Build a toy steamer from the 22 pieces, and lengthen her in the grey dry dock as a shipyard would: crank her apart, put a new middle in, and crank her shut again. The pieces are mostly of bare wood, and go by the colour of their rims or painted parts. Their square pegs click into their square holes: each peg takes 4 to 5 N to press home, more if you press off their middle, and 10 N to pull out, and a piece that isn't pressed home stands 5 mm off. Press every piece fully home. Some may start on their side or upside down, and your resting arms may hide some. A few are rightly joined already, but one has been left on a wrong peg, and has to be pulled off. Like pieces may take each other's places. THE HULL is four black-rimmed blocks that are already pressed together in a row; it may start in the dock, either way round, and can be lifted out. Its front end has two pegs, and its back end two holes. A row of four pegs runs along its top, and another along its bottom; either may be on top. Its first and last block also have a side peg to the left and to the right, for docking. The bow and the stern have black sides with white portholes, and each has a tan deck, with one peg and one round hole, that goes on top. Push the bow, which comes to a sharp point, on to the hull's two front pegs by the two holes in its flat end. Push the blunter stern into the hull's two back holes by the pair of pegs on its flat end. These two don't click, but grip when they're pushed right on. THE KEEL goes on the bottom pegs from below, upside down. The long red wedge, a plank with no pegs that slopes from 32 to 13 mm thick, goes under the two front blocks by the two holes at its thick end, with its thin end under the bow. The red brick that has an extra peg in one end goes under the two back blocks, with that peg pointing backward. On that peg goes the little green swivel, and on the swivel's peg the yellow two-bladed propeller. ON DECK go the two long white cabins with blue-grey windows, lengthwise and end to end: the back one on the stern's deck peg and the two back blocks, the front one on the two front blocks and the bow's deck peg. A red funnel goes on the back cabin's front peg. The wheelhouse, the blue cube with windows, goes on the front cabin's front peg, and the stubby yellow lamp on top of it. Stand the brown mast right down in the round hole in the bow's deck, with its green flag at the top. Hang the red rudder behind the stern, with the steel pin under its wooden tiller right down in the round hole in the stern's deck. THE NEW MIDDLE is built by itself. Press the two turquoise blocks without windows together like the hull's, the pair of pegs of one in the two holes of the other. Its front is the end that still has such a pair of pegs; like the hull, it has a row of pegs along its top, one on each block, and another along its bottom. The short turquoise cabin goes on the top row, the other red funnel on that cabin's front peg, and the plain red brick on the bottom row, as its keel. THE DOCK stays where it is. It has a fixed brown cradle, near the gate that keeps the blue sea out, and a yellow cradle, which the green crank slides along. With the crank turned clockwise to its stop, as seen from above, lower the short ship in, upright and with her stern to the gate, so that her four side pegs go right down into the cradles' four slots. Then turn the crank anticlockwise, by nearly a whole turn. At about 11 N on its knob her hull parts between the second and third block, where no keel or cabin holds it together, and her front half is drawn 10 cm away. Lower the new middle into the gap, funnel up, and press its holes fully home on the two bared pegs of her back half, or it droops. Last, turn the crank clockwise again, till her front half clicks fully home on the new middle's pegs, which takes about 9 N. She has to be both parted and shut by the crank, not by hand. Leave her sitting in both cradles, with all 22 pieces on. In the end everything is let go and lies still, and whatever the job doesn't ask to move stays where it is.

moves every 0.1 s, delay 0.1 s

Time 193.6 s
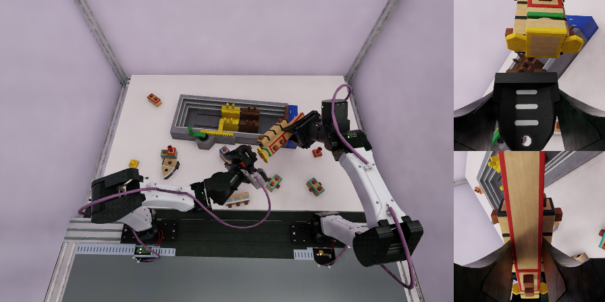C561 R545682367468569564552570451031 L513688349564501577554570454063

L514511497500503506490
L512512497500502506490
L510514496499502506490
L509515496499502507490
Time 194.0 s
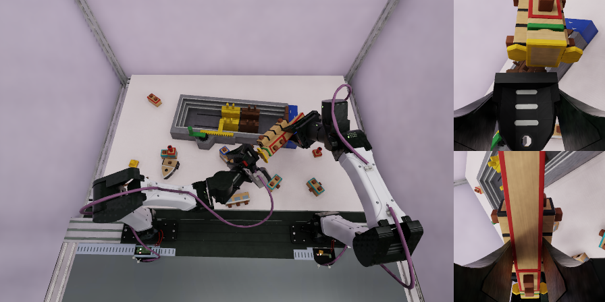C561 R545682367468569564552570451031 L515687349564501577554570454063

L509515496500503506490
L508514497500502506490
L508514497500502505490
L508514497500502505490
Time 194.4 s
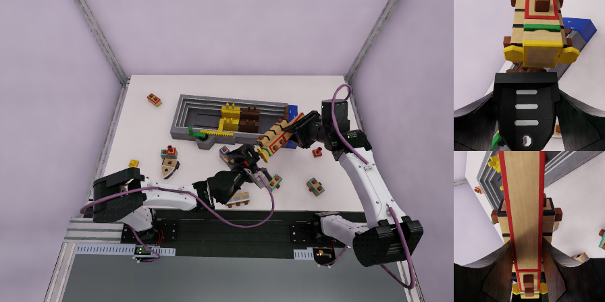C561 R545682367468569564552570451031 L515687349564502577553571454063

L508514497500502505490
L508513497500502505490
L508513497500502505490
L508513497500502505490
L508513497500502505490
L508513497500502505490
L507512497500502505490
L504507497500502503490
L502502499
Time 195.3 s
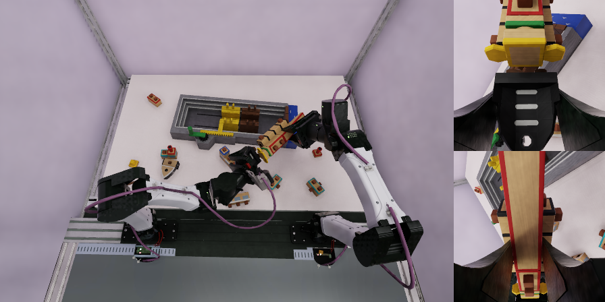C561 R545682367468569564552570451031 L517691349565505576550573453063

hold
hold
hold
hold
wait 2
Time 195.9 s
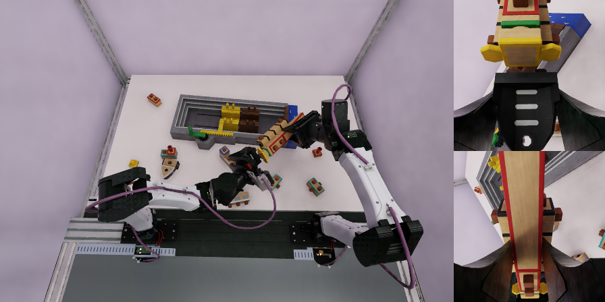C561 R545682367468570564552570451031 L517691348565505576550573453063

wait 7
R497504499
R494507498500501501490
R491510497
R490514496500502502490
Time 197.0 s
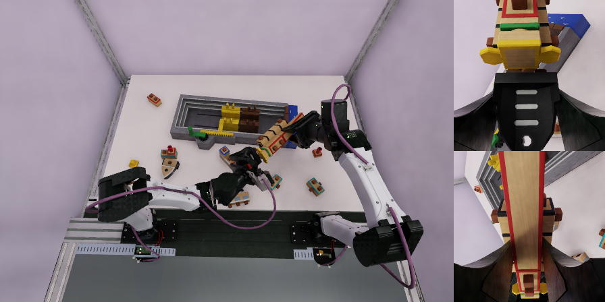C561 R543682366467569564553570452031 L517691348565505575549573453063

R494514498500503502490
R499512499500504501490
R502506501501504501490
R502504501502503501490
